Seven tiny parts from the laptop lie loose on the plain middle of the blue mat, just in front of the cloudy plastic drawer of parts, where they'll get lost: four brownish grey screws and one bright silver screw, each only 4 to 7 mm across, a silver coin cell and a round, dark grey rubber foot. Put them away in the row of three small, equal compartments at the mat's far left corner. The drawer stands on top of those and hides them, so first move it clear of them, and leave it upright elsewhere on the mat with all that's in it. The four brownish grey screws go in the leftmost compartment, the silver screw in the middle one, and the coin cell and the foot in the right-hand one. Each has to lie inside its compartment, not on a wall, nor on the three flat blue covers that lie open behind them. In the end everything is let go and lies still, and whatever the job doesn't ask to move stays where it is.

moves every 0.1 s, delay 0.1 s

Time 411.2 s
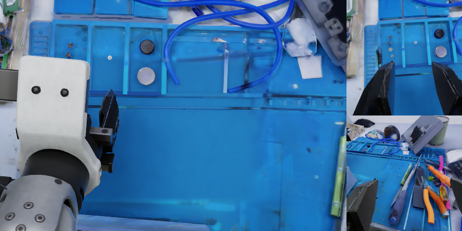C589 R553590204476528593597504524080e542565121 L479609256505578562600501491039e450572194

L509498493
L507499494
L505501496
L502503497
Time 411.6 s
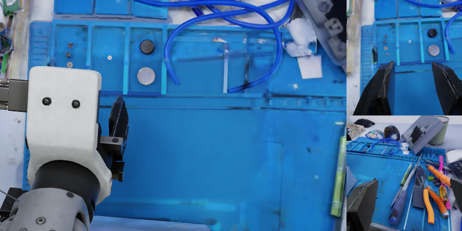C589 R553590204476528593597504524080e542565121 L481608255505577564600501491039e451573193

L502503497
L502503497
L502503497
L502502498
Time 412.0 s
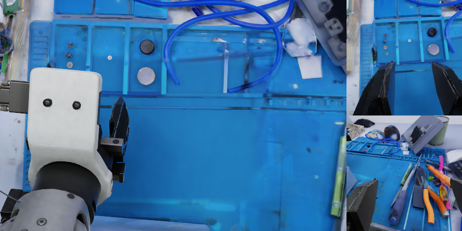C589 R553590204476528593597504524080e542565121 L482608255505577563600501491039e451573193

hold
hold
hold
hold
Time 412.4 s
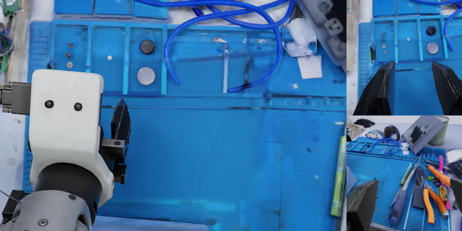C589 R553590204476528593597504524080e542565121 L482608254505578563600500491039e451574193

hold
hold
hold
hold
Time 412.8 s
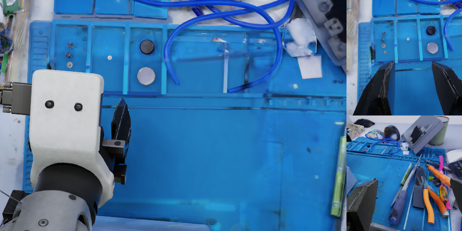C589 R553590204476528593597504524080e542565121 L482608254505578563600500491039e451574193

hold
hold
hold
hold
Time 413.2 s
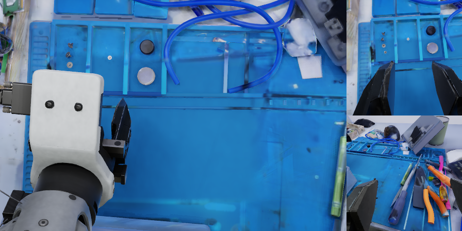C589 R553590204476528593597504524080e542565121 L482608254505578563600500491039e451574193

done
